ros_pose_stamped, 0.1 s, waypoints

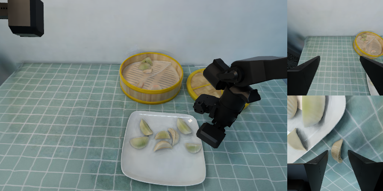R 310 -194 29, 1 0 -100, 74 -68 0, 42. L 353 295 336, 75 0 -66, -1 -100 -1, 86. Camera 8 39 495, 71 -2 -71, -1 -100 2
right_pose: {position: {x: 0.3100, y: -0.1939, z: 0.0289}, orientation: {x: -0.915, y: -0.403, z: -0.004, w: 0.000}}
right_gripper: {position: 0.0420}
left_pose: {position: {x: 0.3533, y: 0.2951, z: 0.3363}, orientation: {x: -0.910, y: 0.006, z: -0.414, w: 0.001}}
left_gripper: {position: 0.0855}

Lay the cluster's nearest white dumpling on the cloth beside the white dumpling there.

right_pose: {position: {x: 0.3069, y: -0.1870, z: 0.0719}, orientation: {x: -0.917, y: -0.400, z: 0.001, w: -0.002}}
right_gripper: {position: 0.0416}
left_pose: {position: {x: 0.3534, y: 0.2954, z: 0.3365}, orientation: {x: -0.910, y: 0.006, z: -0.415, w: 0.000}}
